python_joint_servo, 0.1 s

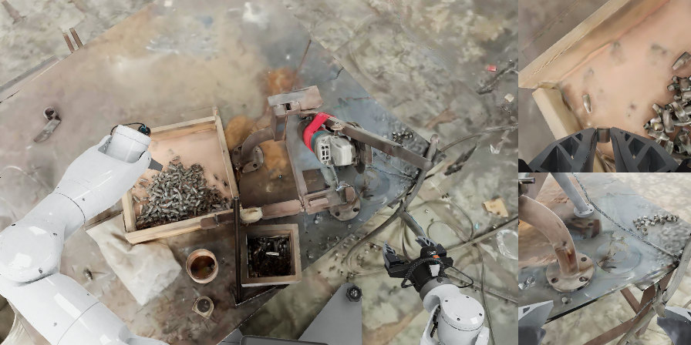R joints -119 -80 125 -135 -1 49 49, 350 -297 166, 77 25 -59, 28 -96 -4, 79. L joints -12 -33 38 -81 -103 48 18, 518 404 115, 32 18 -93, -23 -94 -26, 9. Camera 64 46 1267, 37 2 -93, 11 -99 2
right.servo_j([-2.076, -1.388, 2.174, -2.350, -0.012, 0.860, 0.861])
right.gripper.move(0.079)
left.servo_j([-0.214, -0.578, 0.659, -1.410, -1.800, 0.838, 0.313])
left.gripper.move(0.009)

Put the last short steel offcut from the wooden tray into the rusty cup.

left.servo_j([-0.224, -0.577, 0.669, -1.422, -1.787, 0.837, 0.304])
left.gripper.move(0.002)
